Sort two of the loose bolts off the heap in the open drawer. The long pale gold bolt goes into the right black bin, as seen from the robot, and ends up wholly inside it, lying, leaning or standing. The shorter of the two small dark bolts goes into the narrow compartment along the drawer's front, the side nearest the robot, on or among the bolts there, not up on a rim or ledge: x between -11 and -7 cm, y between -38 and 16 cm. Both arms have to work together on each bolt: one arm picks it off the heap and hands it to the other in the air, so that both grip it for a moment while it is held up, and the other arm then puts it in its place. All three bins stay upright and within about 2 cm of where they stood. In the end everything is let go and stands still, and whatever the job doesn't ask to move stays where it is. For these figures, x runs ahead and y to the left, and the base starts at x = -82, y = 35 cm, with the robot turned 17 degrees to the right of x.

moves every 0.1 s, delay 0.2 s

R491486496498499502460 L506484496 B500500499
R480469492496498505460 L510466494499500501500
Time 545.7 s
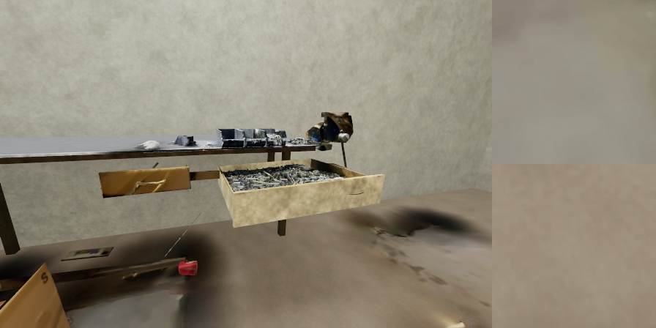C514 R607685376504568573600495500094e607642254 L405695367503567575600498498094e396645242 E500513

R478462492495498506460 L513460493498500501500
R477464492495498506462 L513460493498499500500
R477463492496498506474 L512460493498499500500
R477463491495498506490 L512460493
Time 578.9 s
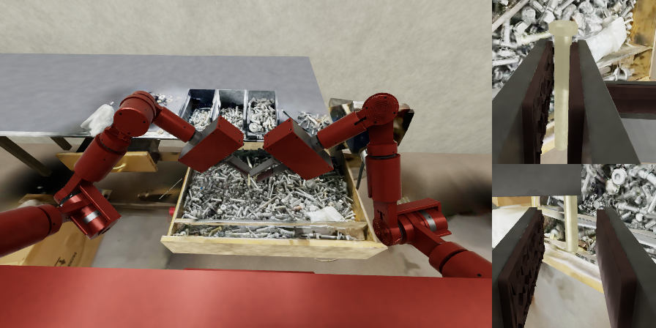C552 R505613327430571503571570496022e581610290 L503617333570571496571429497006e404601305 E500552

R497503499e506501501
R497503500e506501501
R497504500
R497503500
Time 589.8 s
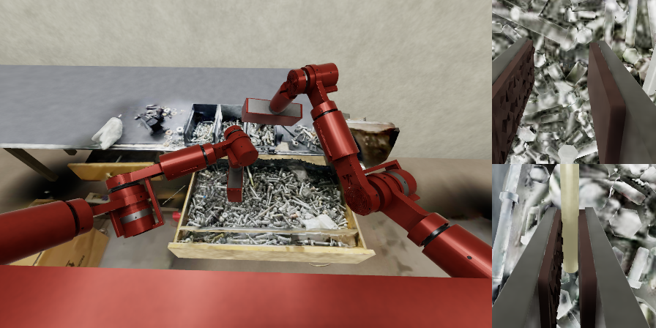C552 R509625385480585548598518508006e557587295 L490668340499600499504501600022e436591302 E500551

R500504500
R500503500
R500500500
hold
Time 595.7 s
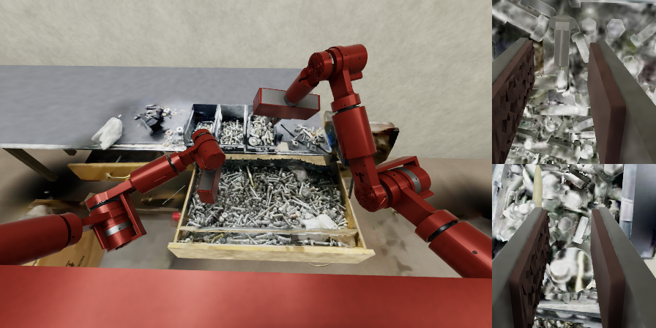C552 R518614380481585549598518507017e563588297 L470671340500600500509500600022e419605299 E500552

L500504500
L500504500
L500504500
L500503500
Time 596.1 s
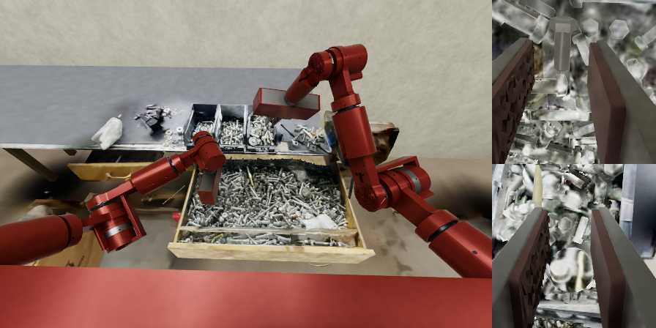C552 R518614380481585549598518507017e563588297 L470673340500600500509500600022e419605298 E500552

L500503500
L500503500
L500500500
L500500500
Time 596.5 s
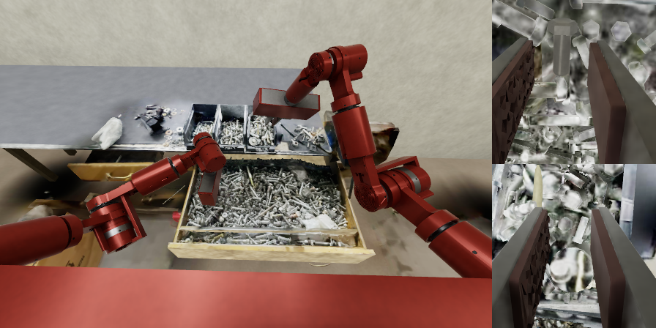C552 R518614380481585549598518507017e563588297 L470673340500600500509500600022e419606298 E500552

L500500500
L500498500
hold
R500500500500500500504 L500500499500500500478
L500500500500500500478
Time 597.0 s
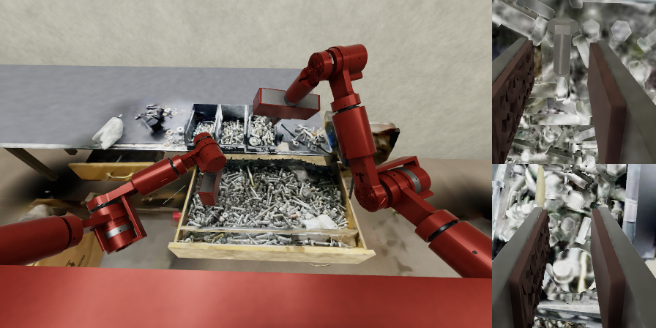C552 R518614380481585549598518507017e563588297 L471673340500600500510500600022e419606298 E500552

L500500500500500500492
hold
hold
hold
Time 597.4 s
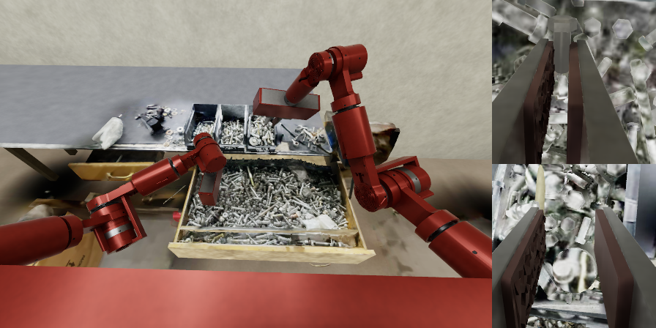C552 R518614380481585549598518507020e563589297 L471673340500600500510500600006e419606298 E500552

R500500497499500501500 L500494500
R499500493 L500488500
R499501491498499501500 L500485500500501500496
R500502491497499502500 L501485500
R500501491497500502500 L501486500501501499496
R500501493 L501488500
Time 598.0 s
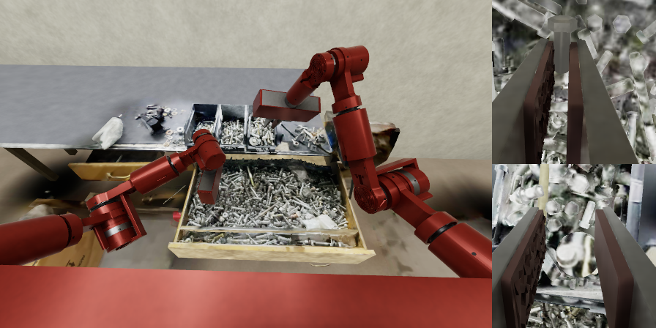C552 R517614376479586546598520507020e563590297 L471669340500600500511500599006e419605299 E500552

R499501491497499502500e507502503 L502489499501503499496
R499502487496499502500e508502503 L504489499502506498496
R501502486496500502500 L505489499503507497496
R500501490497500502500 L503492499502505498496e499503497
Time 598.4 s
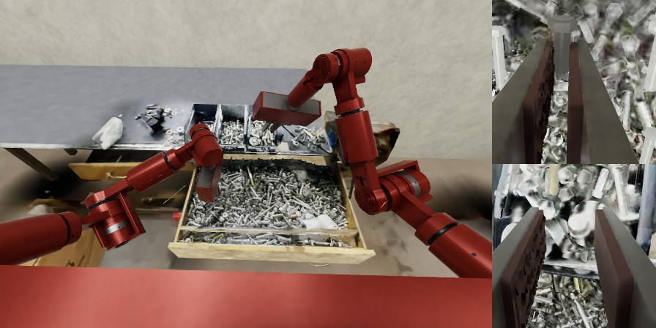C552 R517615371476588542597524507020e564591297 L472663340503600503516497599006e418605299 E500552

R499502490497499502500 L504495498502506497496
R499502487497499502500 L507496497503509496496
R499503486496499503500 L508496497504510496496
R500502491497500502500e507503501 L505497498503506497496
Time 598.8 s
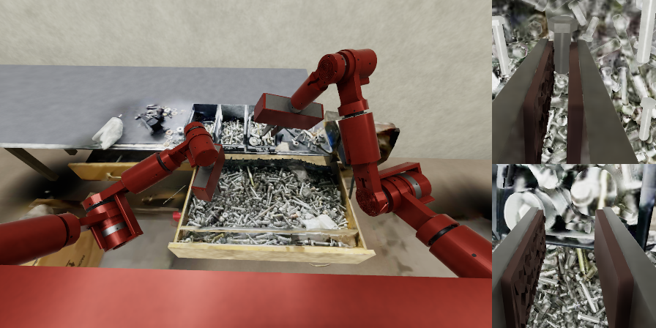C552 R516616367473588538596526507020e565592296 L474660339508600505525493596006e416606299 E500552

R500502491497500502500e508503501 L505497498503507497496
R499504488497499503500 L507496498504510496496
R498504486496499504500 L508496497504511495496
R498506486496499504500 L509496497504511495496
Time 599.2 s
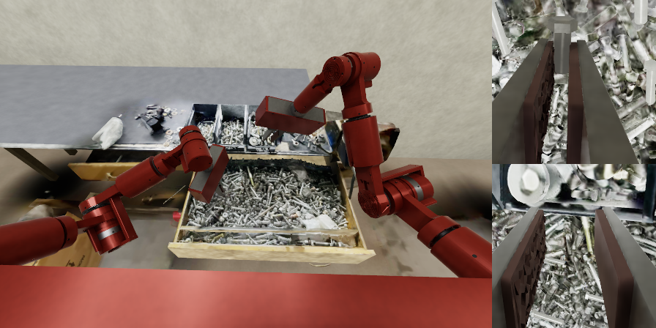C552 R516617362469589534595531507020e567594296 L477659338514599509537486592006e413608298 E500552

R498506487496499504500 L509496497505511495496e497510491
R499506488496500503500 L508496497504510495496e498511490
R498506489496500504500e508507499 L508496497504510495496
R497507489496499504500e510509498 L509495497505512495496
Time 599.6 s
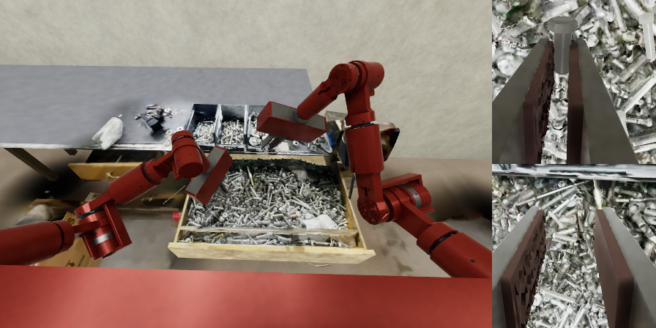C552 R515619357463589528593536506020e568598294 L480658336523597512550478584006e410610296 E500552

R499507491497499504500 L507496497504510496496
R498508491497500504500 L508496497504510495496e497507492
R497509490497500505500 L509495497505512495496e498509491
R497508491497499504500 L508496497504510495496
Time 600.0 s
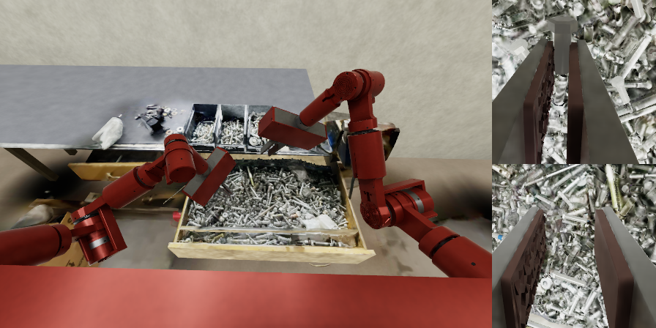C552 R513623352457587523590543505020e570602292 L485655335534593514563467571006e407613293 E500552

R497508491497499504500e509508497 L508496497504510495496
R497508490497499505500e510510496 L509496496504511495496
R498508491497500504500 L508496496504510496496
R498508491497500504500 L508496497504510496496e499506493
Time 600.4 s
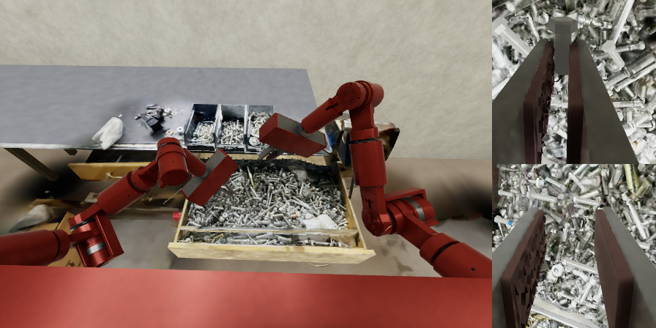C552 R512626348451585519587549504020e572605290 L488653334542590513569459559006e406615291 E500552

R497509490497499505500 L509495497504512495496e500507492
R497508492497499504500 L508496497504510495496
R497508492497499504500e510507496 L508495497504510495496
R497508490496499505500e512509495 L509495496504511495496
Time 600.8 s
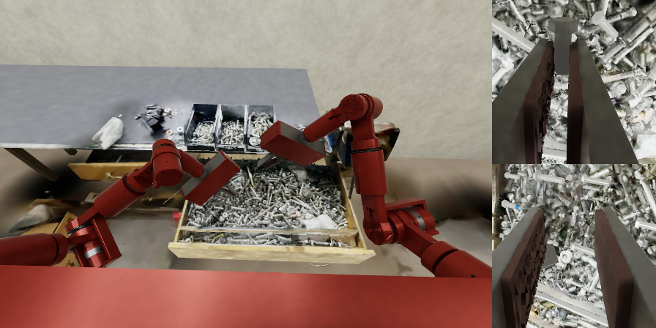C552 R511630344446583515584554502020e574609286 L492652332550586511574451545006e404617290 E500552

R498508491497500504500 L508496497504510495496
R498507492497500504500 L507496497504509496496
R498507492497500504500 L507496497503509496496
R498507493498500504500 L507496498503508496496e500502497
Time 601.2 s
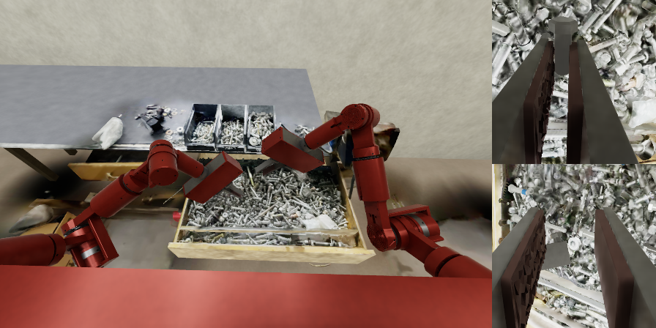C552 R509633341440579511580561500020e576613284 L496650330558581507576442529006e402617289 E500552

R498506494498499503500e509505497 L505497498503507497496e501502497
R498505495498499502500e510503499 L505497498503506497496
R499504495498500502500 L505497498502506497496
R499504495498500502500 L504498498502506497496
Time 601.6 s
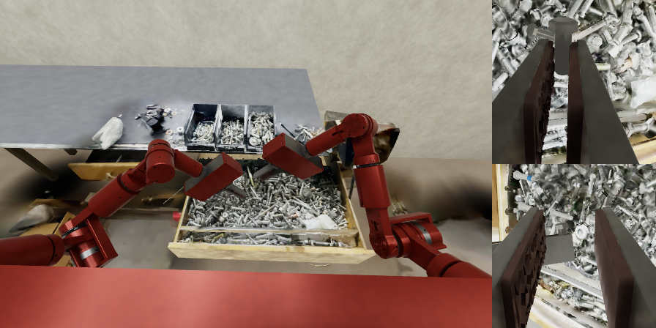C552 R509635338436577509577564500020e578615281 L497649330562578505576438519006e401617289 E500552

R499504495499500502500 L504498498502505498496
R499503497499500502500 L503498499502504498496
R499503497499500502500 L503498499502504498496
R499502497 L503498499501503499496
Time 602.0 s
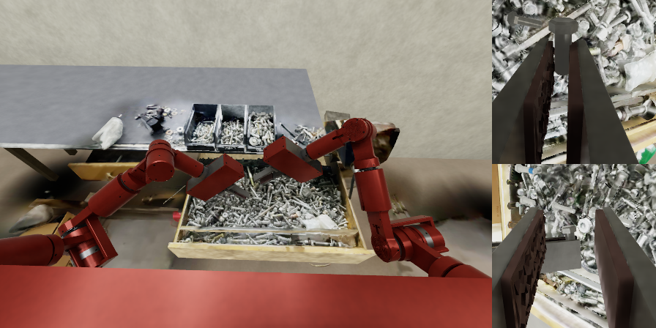C552 R508637336434575507575566498020e579617280 L500648328566575502575434510006e400617289 E500552

R499502497499500501500e508501501 L503498499501503499496
R499502498498499502500e509501502 L503498499501504498496
R500503497 L503498499501504498496
R499502497499500501500 L503498499501503498496
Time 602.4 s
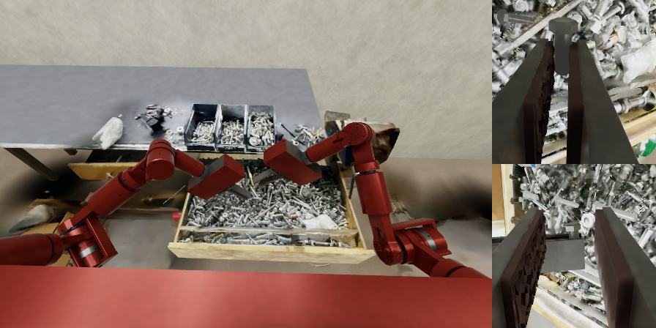C552 R507638335432573505573568497020e580618279 L501647328568574499574433506006e400617289 E500552

R499503497499500502500 L503498499502503498496
R499503497 L503498499502504499496
R499503497499500501500 L502498499501504499496
R499502497499500502500 L502498499501504498496
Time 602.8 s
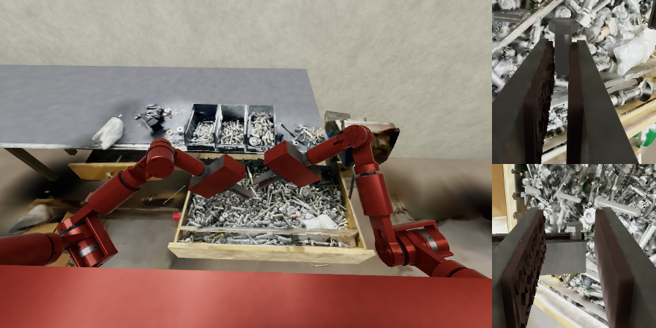C552 R507639334431572504572569497020e581619278 L502647328569572497572431500006e400616290 E500552

R500502497 L503498499501503498496
R500501498 L502499499
Re505499502
Re505499503
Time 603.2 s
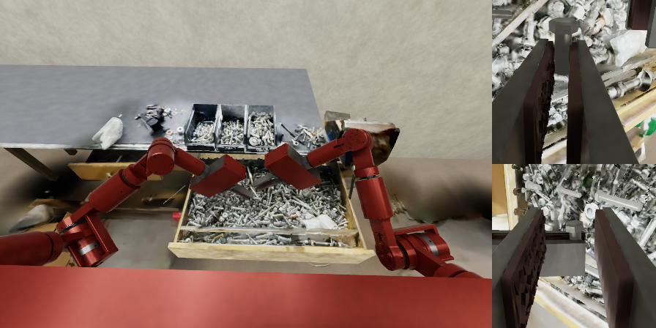C552 R507640333430571504571570496020e582620277 L502646327571571496571429497006e400616290 E500552

hold
hold
hold
R498501500
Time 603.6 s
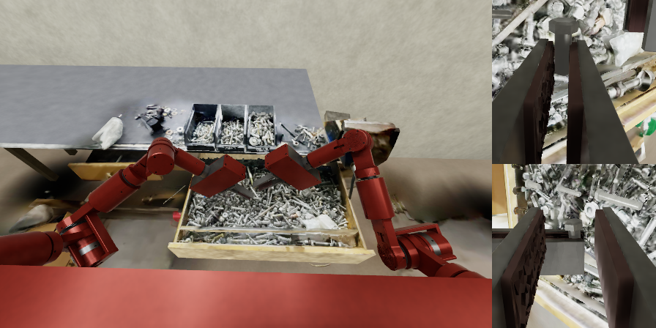C552 R507640333430571504571571497020e583620277 L503646327571571496571429497006e400616290 E500552

R497503500
R497503500
R498503500
R497503500
R497503500
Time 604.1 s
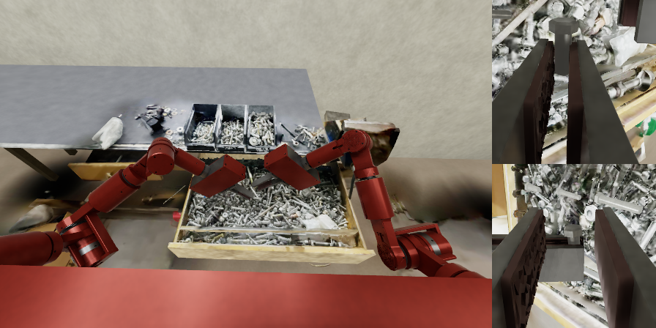C552 R506641333429571504571571496020e583620277 L503646327571571496571429497006e400616290 E500552

R497503500
R497503500
R497503500
R497503500e504499502
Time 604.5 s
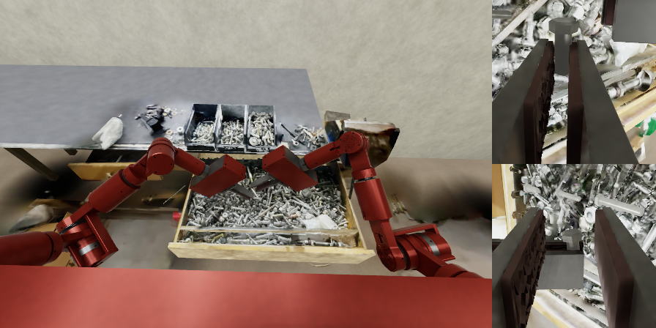C552 R505642334430571504571571496020e582620277 L503646327571571496571429497006e400616290 E500552

R497503500e505499503
R498503500
R498503501
R497503500
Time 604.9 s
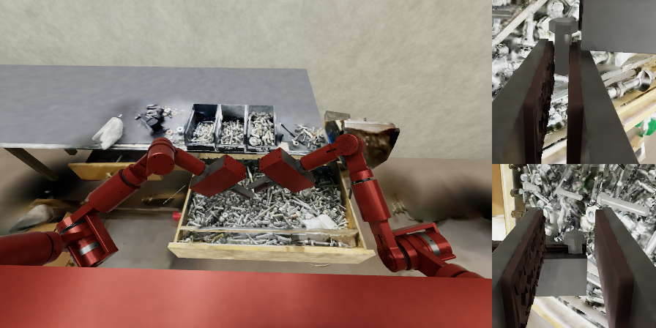C552 R503644333429571504571571497020e583621276 L503646327571571496571429497006e400616290 E500552

R497503500
R497503500
R497503500
R497503500
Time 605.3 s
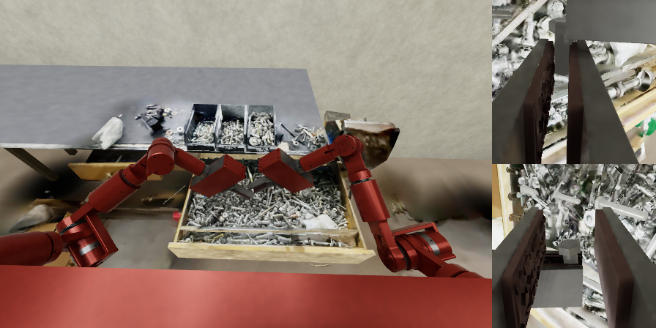C552 R502645334430571504571571496020e582621276 L503646327571571496571429497006e400616290 E500552

R497503500
R498502500
hold
Re504499503
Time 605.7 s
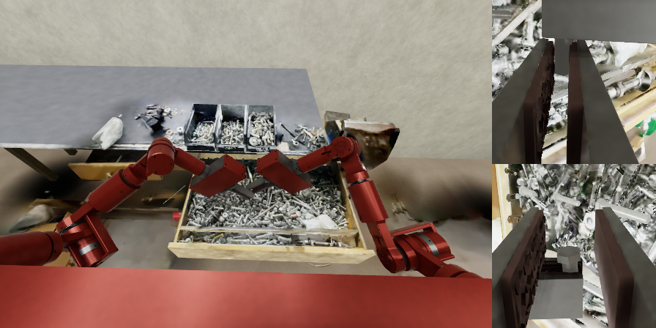C552 R501646334430571504571571496020e582621276 L503646327571571496571429497006e400616290 E500552

Re504499503
hold
hold
R500500500499500500479
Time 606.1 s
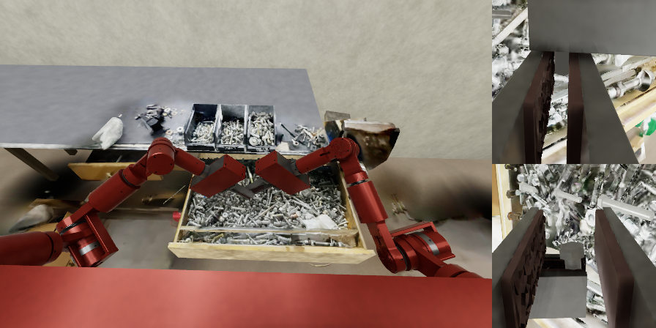C552 R501647333429571504571571497020e582621276 L503646327571571496571429497006e400616290 E500552

R500500500499500500479
R500499500500500500492
R500500500500500500492
R500500500500500500492
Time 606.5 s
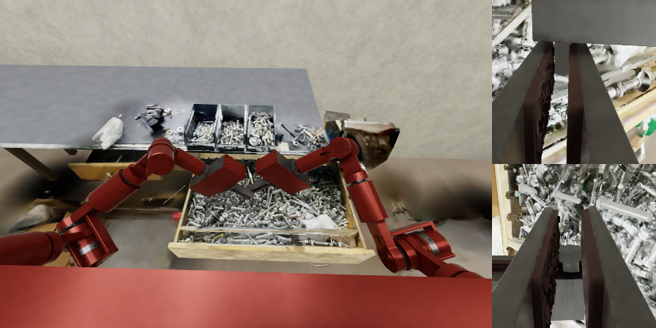C552 R501647333429571503571571496008e582621276 L503646327571571496571429497006e400616290 E500552

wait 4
L500500500500500500518
L500500500500500500518
L500499500500500500509
hold
hold
hold
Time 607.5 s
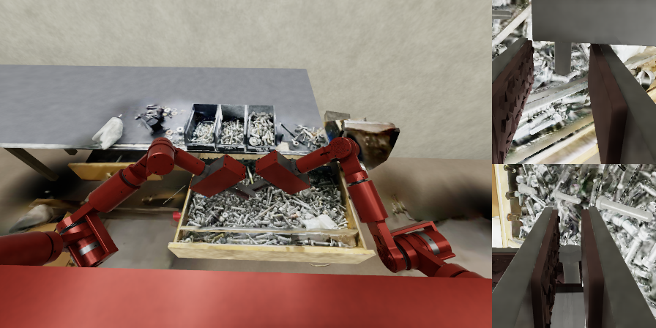C552 R501647333430571503571571496008e583620277 L502646327571571496571429497023e400616290 E500552

R504495500 L498499500
R508491499 L497497500
R510490499500499500492 L497496500
R508493500 L498497500
R509495497502496498492 L496497500
R512496494503492496492 L493497500
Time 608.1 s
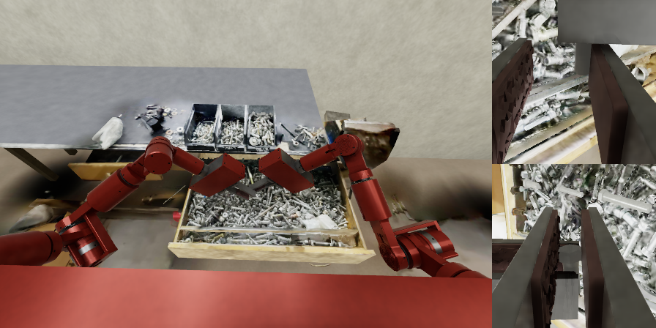C552 R503643333429570503570571496008e584620278 L503644327572569495569428496024e399615291 E500552

R509498497502494497492 L494499501
R506500494503492496492 L496497501
R507503490505487494492 L495495501
R508504489505485493492 L494494501
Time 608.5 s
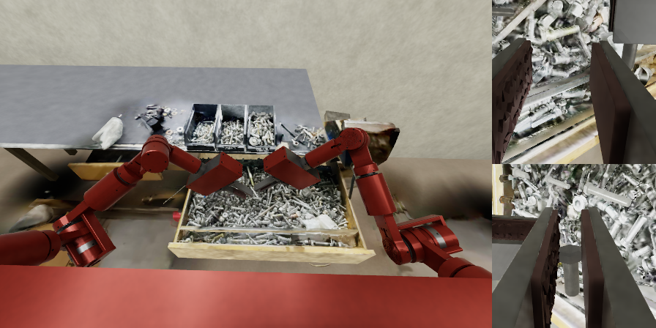C552 R507643330433574498574567507008e586618281 L500644327571571496570429497024e398615291 E500552

R508504489505484492492 L494493500
R508504489506484492492 L494493500
R508504489506485493492 L493493500
R507505489506485493492 L493493500
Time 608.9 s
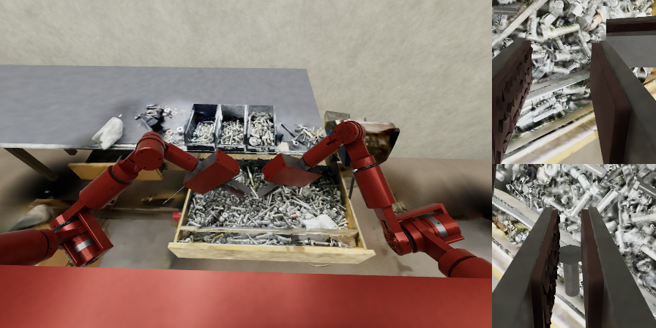C552 R511645326444582490577557530008e586615285 L498641328571571495571429497024e396614292 E500552

R507504489506484492492 L494493501
R508504489506484492492 L494493501
R508504489505484493492 L493493500
R508505489505484493492 L493493500
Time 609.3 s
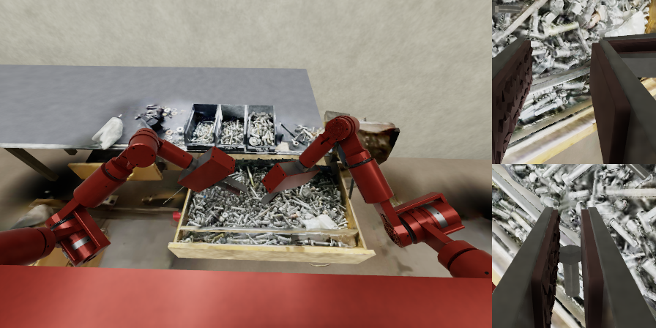C552 R514647321456589485573545552008e586612288 L495638328571571495570429497024e394613292 E500552

R508505489506485492492 L494493500
R508504489506485492492e491497501 L494492500
R508504489506484493492e490498500 L493492500
R507504489505484493492 L493492501
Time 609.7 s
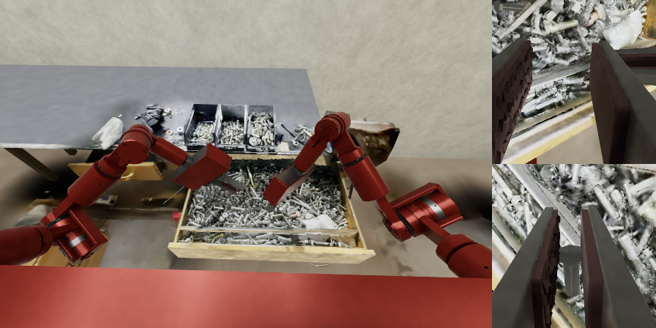C552 R518649316470594484563532571008e584609290 L492635328571571495571429497024e392612293 E500552

R507504489505485492492 L493492500
R508504489506485492492 L493492500
R508504489506484493492 L493493500
R508505489506484493492 L493493501
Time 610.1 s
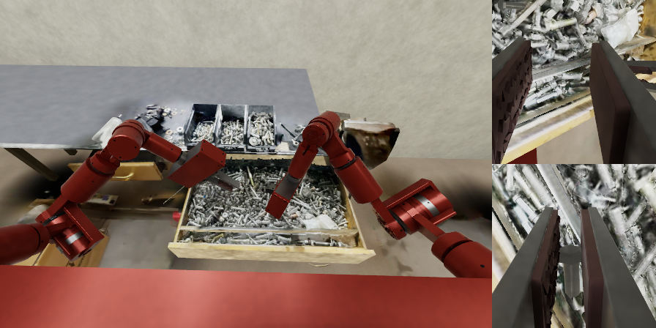C552 R521651311484598486547520586008e582608291 L489632328571571495571429497024e390611294 E500552

R507506490505486494492 L493493500
R504504493503491496492e494504495 L496494500
R503505495503493497492e495506493 L497496500e494494503
R502507494503493498492 L497496500e493494503
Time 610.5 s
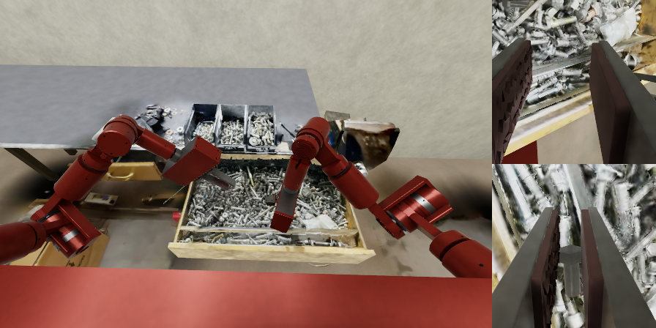C552 R523653308495599491531510595008e581609290 L487630328571571495571429497024e388610295 E500552

R503507494502493499492 L497496500
R503506495502494499492 L497497500
R502506495502495499492 L497497501
R501503497501497499492 L498498500
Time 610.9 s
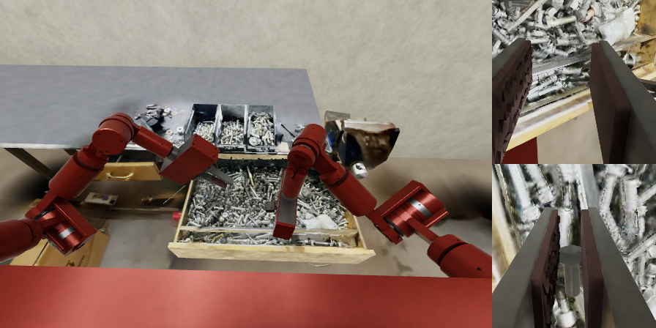C552 R524656305498600494521506598008e580610289 L486628328571571495571429497024e387608295 E500552

R501503498501497499492
R501504498501496500492 L499499500
R501505497501497500492e499506493 L498498500
R501504497501498500492e499506493 L499498500
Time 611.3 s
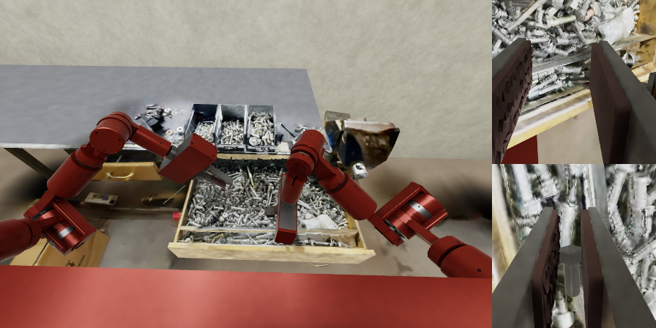C552 R524657304499600496516504599008e580612288 L485628328571571495571429497024e386608296 E500552

R500504497501498500492 L499498500
R501503498501497500492
R501503498 L499499500
R501504498501498500492 L499498500e494495502
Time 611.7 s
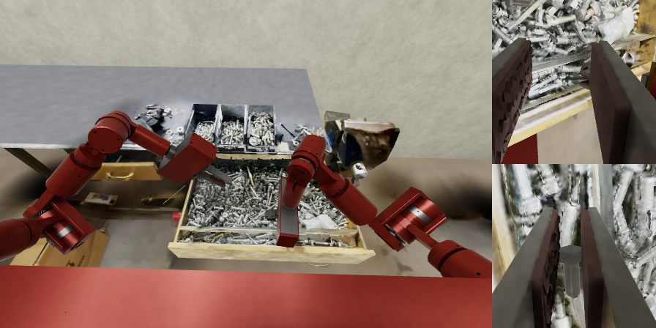C552 R525659303500600498512503599008e581613286 L485627328571571495571429497024e385607296 E500552

R501504498501497500492 L498498501e494494502
R501503498 L498499501
R500503498500498500492 L499498500
R500503498501497500492 L499498499
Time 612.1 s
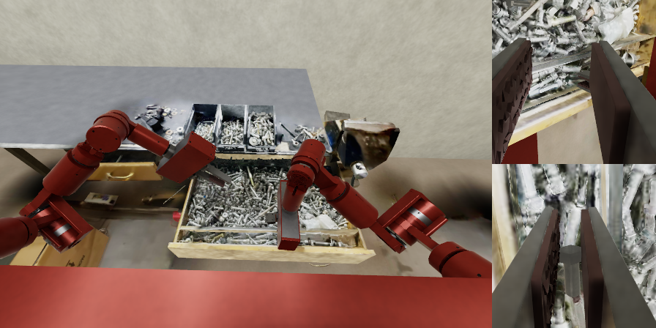C552 R525661302500600498509502600008e582614285 L484627328571571495571429497024e384607296 E500552

R501503498
R501503498501498499492 L499499500
R500502499
hold
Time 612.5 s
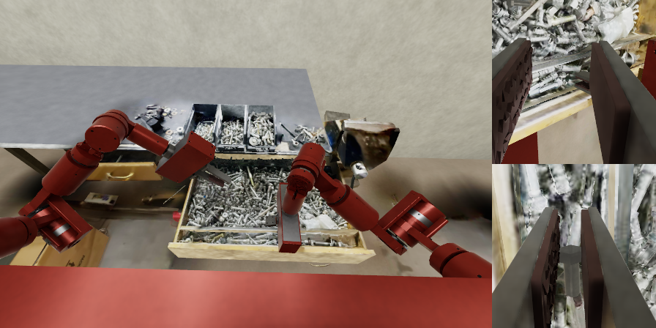C552 R526662301501600499506501600008e582615285 L484627328571571496571429497024e384606296 E500552

hold
hold
R500502499
R500503499
R500504499
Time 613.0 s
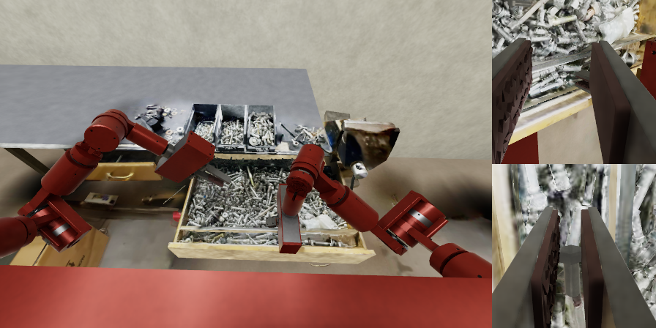C552 R526663301501600500506500600008e582615284 L484627328571571496571429497024e384606296 E500552

R500504499
R500504499
R500504499
R501502499
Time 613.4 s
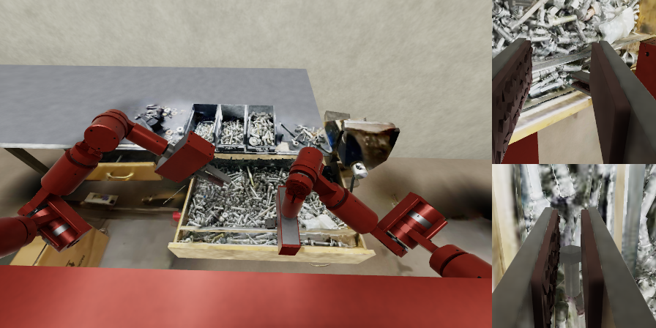C552 R525665300501600500505500600008e582616284 L484627328571571495571429497024e384606296 E500552

R500502500
R500504500
R500504500
R500504500
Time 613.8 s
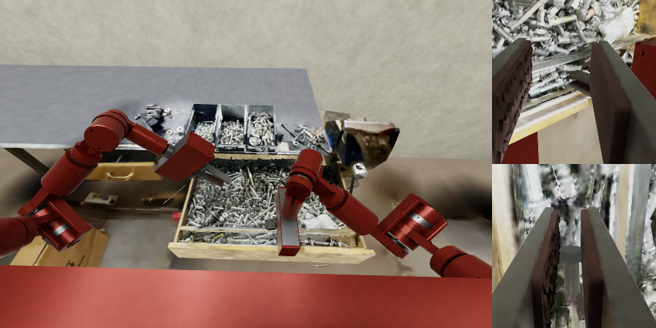C552 R525666300501600500505500600008e583616283 L484627328571571496571429497024e384606296 E500552

R500504500
R500504500
R500504500
R501505500
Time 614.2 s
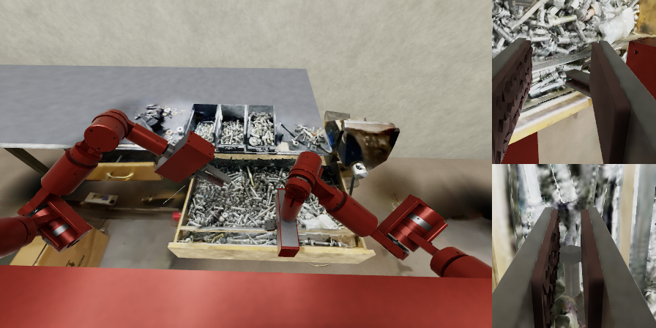C552 R525668300501600500505500600008e583617282 L483627328571571496571429497024e384606296 E500552

R500504500
R500504500
R500503500
R500502500
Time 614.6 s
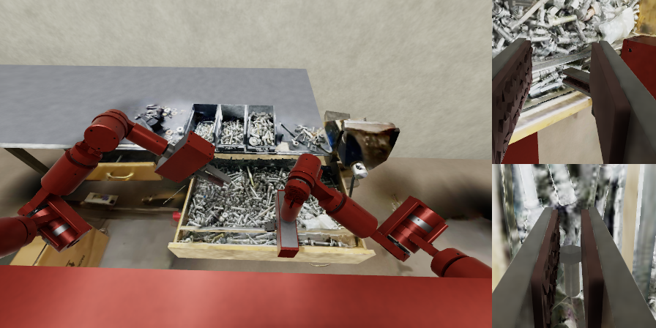C552 R525669300501600500505500600008e584617282 L484627328571571495571429497024e384606296 E500552

R500503500
R500503500
R500503500
R500503500
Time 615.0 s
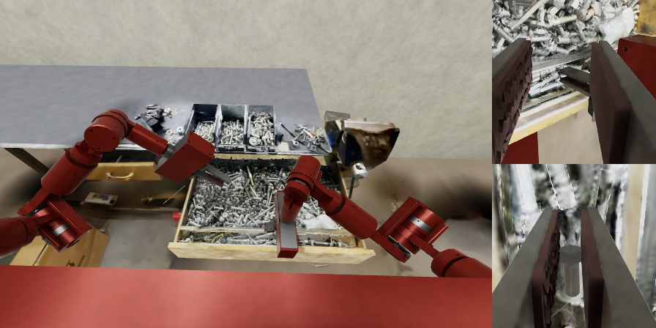C552 R525671300501600500505500600008e584618281 L484627328571571495571429497024e384606296 E500552

R500503500
R500504500
R500504500
R500500500
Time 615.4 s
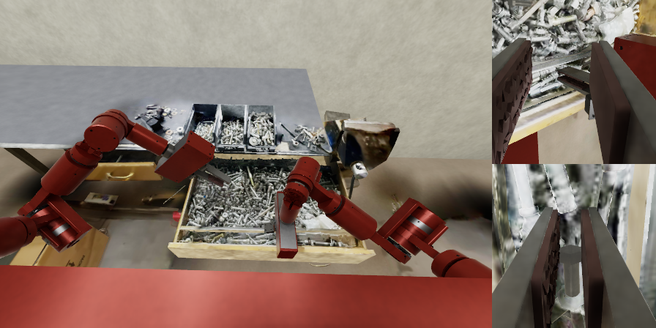C552 R525672300501600500505500600008e584618281 L484627328571571495571429497024e384606296 E500552

R500500500
R501500500
R501499500
R500498500
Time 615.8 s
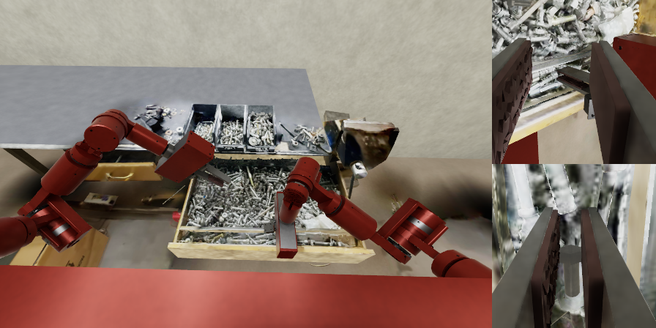C552 R525672300500600500505500600008e584618281 L484627328571571496571429497024e384606296 E500552

R500498500
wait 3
R500498500
R500497499
R500497500500500500514
R500498500500500500507
